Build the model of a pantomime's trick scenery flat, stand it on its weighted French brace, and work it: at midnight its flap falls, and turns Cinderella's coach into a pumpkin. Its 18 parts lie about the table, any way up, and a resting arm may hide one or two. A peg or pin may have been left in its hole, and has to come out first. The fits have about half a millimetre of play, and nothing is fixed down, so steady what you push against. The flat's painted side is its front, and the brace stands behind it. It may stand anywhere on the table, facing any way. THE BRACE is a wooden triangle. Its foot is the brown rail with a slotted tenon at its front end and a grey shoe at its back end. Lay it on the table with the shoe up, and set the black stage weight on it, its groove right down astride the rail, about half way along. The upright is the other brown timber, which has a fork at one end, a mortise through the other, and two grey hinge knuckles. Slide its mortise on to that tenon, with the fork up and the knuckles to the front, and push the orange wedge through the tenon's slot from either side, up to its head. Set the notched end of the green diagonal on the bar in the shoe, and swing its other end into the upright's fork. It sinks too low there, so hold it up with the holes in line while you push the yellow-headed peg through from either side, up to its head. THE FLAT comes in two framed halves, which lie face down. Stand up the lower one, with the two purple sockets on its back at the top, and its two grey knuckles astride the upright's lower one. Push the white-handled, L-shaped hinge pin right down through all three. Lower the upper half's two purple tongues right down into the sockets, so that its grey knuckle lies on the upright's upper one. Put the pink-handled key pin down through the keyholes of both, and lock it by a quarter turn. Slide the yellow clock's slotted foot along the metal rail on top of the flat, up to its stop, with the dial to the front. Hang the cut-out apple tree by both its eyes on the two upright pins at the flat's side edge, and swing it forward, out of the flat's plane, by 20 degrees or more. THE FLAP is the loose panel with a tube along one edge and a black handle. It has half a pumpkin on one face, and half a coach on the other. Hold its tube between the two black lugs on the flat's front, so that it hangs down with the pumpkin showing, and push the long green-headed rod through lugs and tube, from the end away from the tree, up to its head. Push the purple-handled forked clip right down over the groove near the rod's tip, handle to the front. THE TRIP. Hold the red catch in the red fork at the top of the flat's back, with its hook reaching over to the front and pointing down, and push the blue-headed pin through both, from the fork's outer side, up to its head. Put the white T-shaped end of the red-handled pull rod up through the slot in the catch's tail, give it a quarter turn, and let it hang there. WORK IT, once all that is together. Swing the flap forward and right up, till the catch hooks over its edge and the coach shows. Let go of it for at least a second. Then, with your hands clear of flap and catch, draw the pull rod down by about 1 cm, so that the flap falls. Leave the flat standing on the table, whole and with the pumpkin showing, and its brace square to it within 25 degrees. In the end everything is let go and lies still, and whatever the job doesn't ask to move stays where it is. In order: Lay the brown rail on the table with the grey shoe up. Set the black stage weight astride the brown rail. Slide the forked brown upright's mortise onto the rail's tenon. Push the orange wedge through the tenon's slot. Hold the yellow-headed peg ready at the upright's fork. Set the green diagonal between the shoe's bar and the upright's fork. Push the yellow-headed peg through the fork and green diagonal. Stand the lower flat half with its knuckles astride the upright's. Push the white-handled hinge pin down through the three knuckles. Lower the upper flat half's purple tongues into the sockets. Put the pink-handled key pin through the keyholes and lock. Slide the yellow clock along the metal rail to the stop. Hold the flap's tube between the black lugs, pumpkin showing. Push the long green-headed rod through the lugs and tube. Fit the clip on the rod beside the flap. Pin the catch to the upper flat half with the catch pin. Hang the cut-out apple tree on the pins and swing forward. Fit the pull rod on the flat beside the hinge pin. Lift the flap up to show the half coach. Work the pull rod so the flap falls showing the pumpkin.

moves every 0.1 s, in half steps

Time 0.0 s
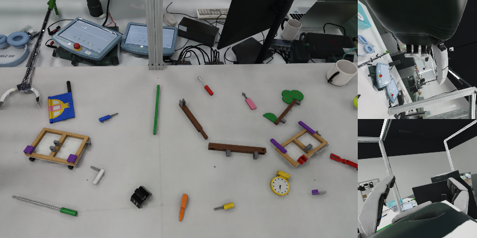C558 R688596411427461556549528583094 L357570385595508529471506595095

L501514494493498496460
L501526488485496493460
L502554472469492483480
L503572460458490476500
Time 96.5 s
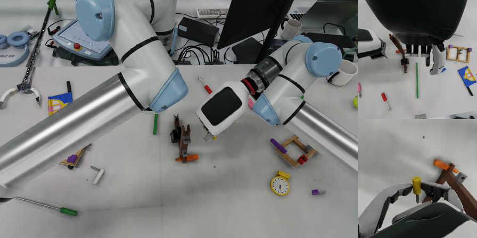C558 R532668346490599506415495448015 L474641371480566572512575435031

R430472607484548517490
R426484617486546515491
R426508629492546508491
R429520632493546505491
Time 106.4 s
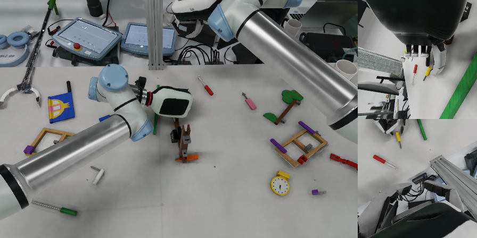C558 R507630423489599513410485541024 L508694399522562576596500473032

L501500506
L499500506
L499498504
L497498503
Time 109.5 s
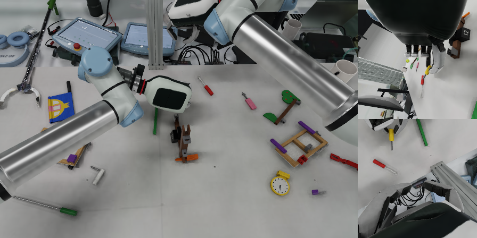C558 R505634420490599510409487539024 L510679393537564568590494457014

R444594424482478498500 L413472406496564509490
R442602413480478498500 L389486421504560517490
R443608401480474496500 L366502449513552525490
R446608395480474496500 L355510469518546529490
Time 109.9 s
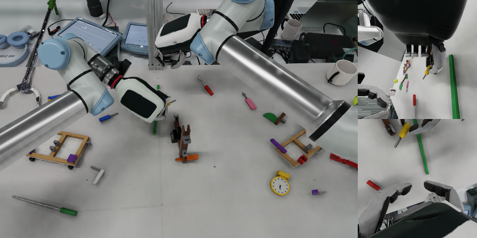C558 R493654402491600495403493525024 L488676377554568549564504423014

R453604391479474495500 L348516500523536532490
R458602388478474497500 L348514517525530532490
R467592394480476496500 L351512540529522533490
R471584401482478496500 L357506552532516532490
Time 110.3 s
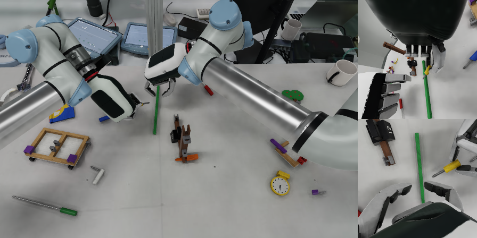C558 R486672383496598482400497510024 L462679380549571551545529416014

R479564419486482497500 L359500570536510531490
R485554433488486497500 L365492578536506531490
R492536453492490498500 L381484580535502526490
R494528464494494499500 L397478575532500522490
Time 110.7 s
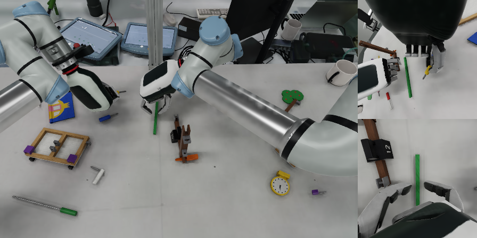C558 R483680372499597475400499502024 L441678392539567563535552422014

R498512483 L420476562525500516490
R502510492 L435478553522498513490
R505506497 L457482537515498507490
R504504499 L469486528511498505490
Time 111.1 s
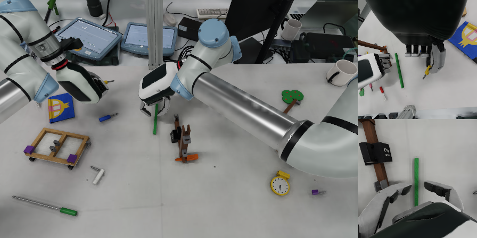C558 R483681370499597474400499500024 L428674402533560572530566431014

R502504498 L485490513
R504506499 L490496506
L497496503
L497496503
L497496503
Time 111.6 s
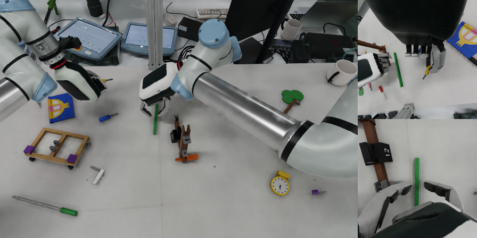C558 R483681370499597474400499500024 L427674403532560573530567432014

L499496504
hold
hold
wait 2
R500512498
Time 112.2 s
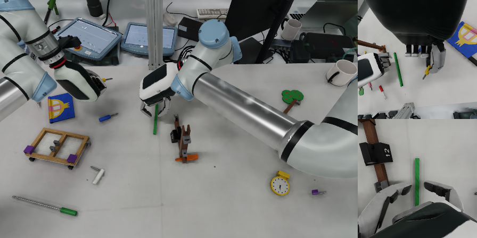C558 R483682370499597474400499500025 L427674403532559574530567432014

R499526496500500498500
R499536496
R495532495501500496500
R493532494
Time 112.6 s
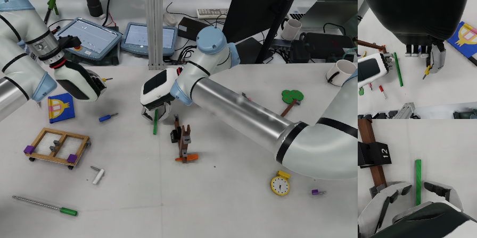C558 R484688369501597474400501501025 L427674403532559574530567432014

R493532494
R495528495
R495520497
R494512499
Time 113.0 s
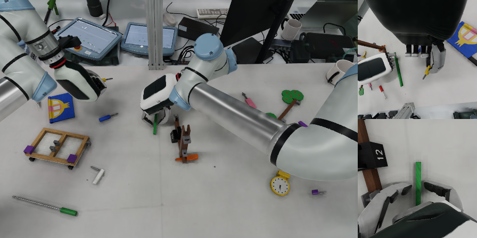C558 R484694368501597474400502501025 L427674403532559574530567432014

R496510499
R496502501500500500496
R496498501
R496496501
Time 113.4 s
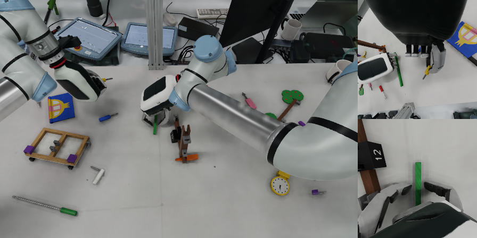C558 R483695368502596474400502501025 L427674403532559574530567432014

R496496501
hold
hold
R496500501502500500494
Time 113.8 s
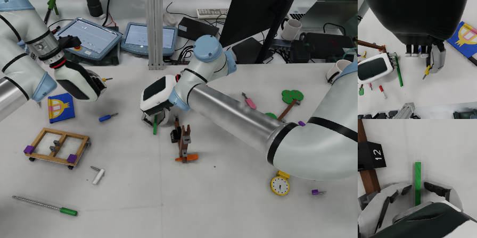C558 R483695368502597474400502501024 L427674403532559574530567432014

R496500499502500500494
R496504499500500500489
R500510498498500500491
R500506498498500500490
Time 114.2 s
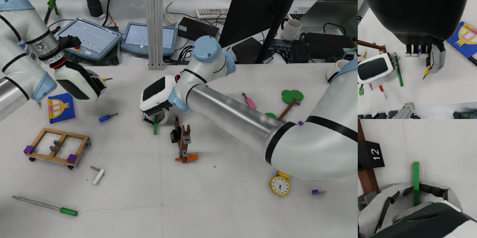C558 R483695368502597474400502501010 L427674403532559574530567432014

R498500498500498500494
R500500498500500500495
R502504498500500500495
R500500500500500500495
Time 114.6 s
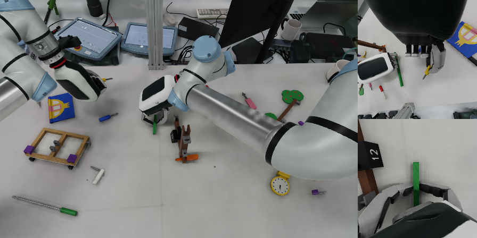C558 R482695368501597474400501501010 L427674403532559574530567432014

R502504498
hold
hold
hold
R500490500
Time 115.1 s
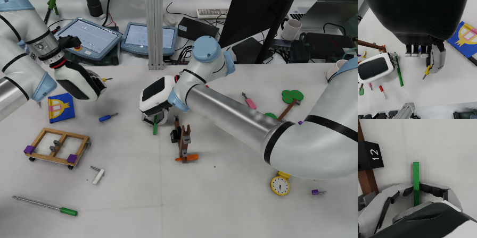C558 R482695367502597474400502500009 L427674403532559574530567432014

R500482500
R502464500
R507454504
R513444505
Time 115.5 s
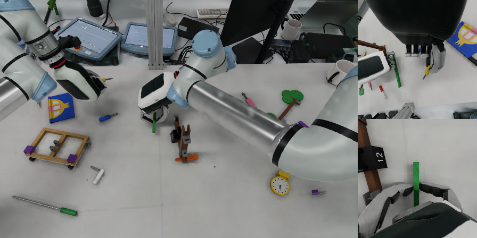C558 R482689367502597474400502500009 L427674403532559574530567432014

R517444506
R549446503
R576450501500500502496
R611454490
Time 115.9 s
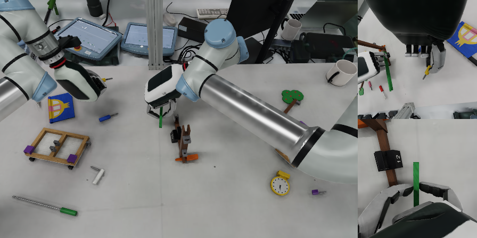C558 R491679366501597474400501500009 L427674403532559574530567432014

R625454483500498502496
R642468471
R653482467500498502496
R662508463500498502496
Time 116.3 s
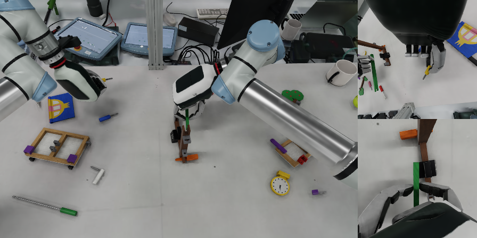C558 R516674361500596474400500498009 L427674403532559574530567432014

R660520463
R657534460500496500496
R655538457
R641536456
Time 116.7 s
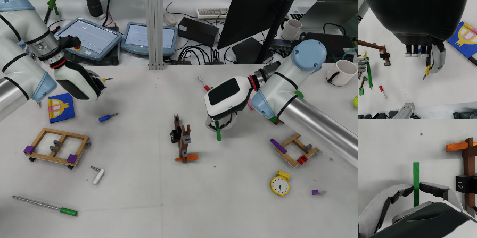C558 R544680353501596474400500496009 L427674403532559574530567432014

R627530457500498500496
R601522463
R585516468
R556510478
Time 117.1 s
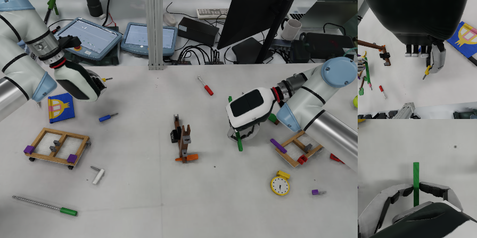C558 R562685346501596473400500495009 L427674403532559574530567432014

R540506485
R518502494
R509498498
R502496502
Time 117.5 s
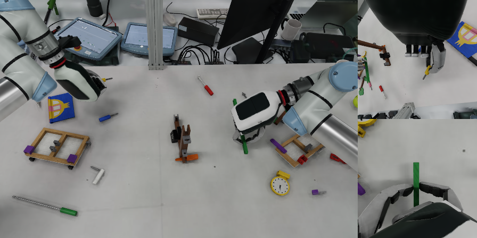C558 R566685345501596474400500495009 L427674403532559574530567432014

R502498502
R502498502
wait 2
R502512500
R502526500502498498496
R502536502
R500538500503500497496
R498530500
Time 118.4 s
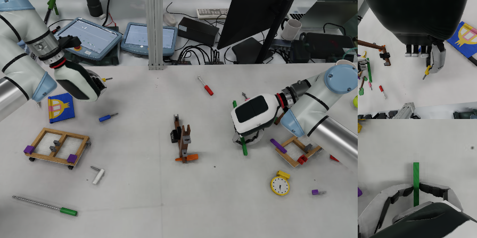C558 R566691345502597475400501495009 L427674403532559574530567432014

R496526499
R496518499
R496516499
R496508499
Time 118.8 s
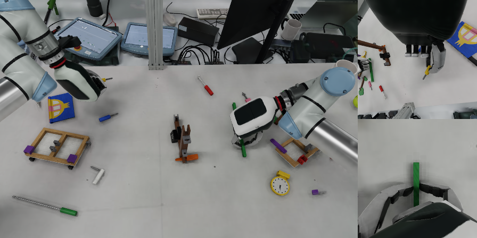C558 R567694345503597475400501495009 L427674403532559574530567432014

R496506499
R494502499500498500514
R494502499500498500508
R496500499
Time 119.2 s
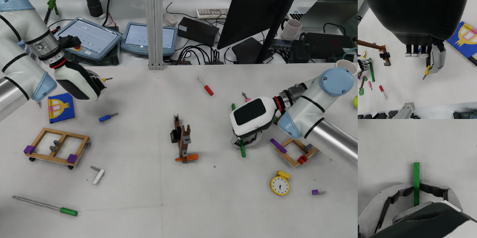C558 R566694345503597475400501494010 L427674403532559574530567432014

hold
hold
hold
R500496500500500500515
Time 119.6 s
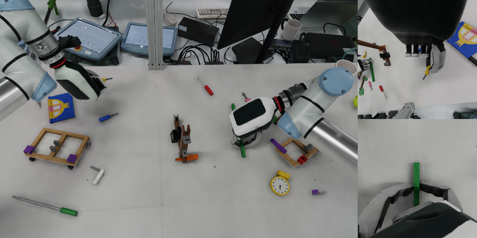C558 R566694345503597475400501494012 L427674403532559574530567432014

R502492502500500500515
R502492502500500500509
R503496503
R502496502
